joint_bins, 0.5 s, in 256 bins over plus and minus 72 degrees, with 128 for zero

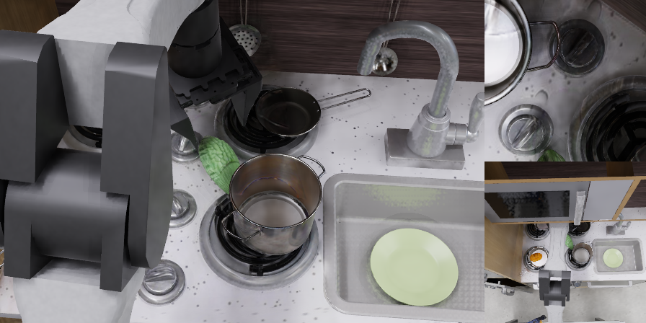R joints -4 130 116 -64 -1 -36, 458 -56 57, 22 0 -98, 52 -84 11, 58. Camera -5 -118 607, 60 4 -80, 7 -100 0

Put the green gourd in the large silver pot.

128 129 116 140 128 129 201
